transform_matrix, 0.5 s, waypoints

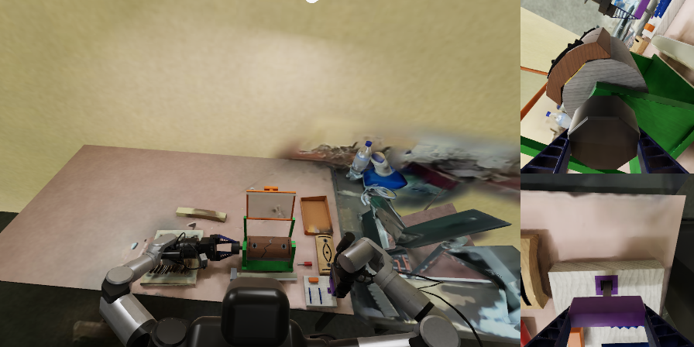R 266 -338 68, 0 -1 -100, -100 0 0, 60. L 405 72 105, 0 -100 1, -45 -1 -89, 54. Camera -91 -22 1077, 70 -1 -71, 2 -100 3
right matrix: -0.001 -1.000 -0.004 0.266 -1.000 0.001 -0.010 -0.338 0.010 0.004 -1.000 0.068; gripper: 0.060
left matrix: -0.895 -0.447 0.002 0.405 0.001 -0.008 -1.000 0.072 0.447 -0.895 0.008 0.105; gripper: 0.054

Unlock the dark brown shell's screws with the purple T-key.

right matrix: -0.002 -1.000 0.000 0.266 -1.000 0.002 -0.008 -0.338 0.008 0.000 -1.000 0.099; gripper: 0.044
left gripper: 0.030
